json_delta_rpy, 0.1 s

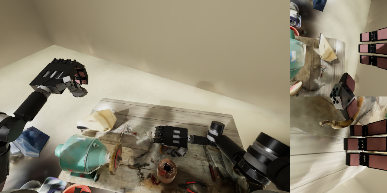R 508 -97 51, -51 68 -52, 77 63 8, 14, tips -22 93 160, -31 116 145, -41 123 111, -37 144 87. L 603 298 440, 43 -84 -33, -82 -51 25, 65, tips -26 -97 159, -18 -165 176, -26 -185 150, -24 -204 122. Base. Camera 109 1 876, 71 0 -71, 0 -100 0

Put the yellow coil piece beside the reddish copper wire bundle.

{"right": {"position": {"x": 1.5, "y": 1.0, "z": -0.2}, "rotation": {"roll": -0.2, "pitch": 0.0, "yaw": -0.3}, "grip": 0.11}}
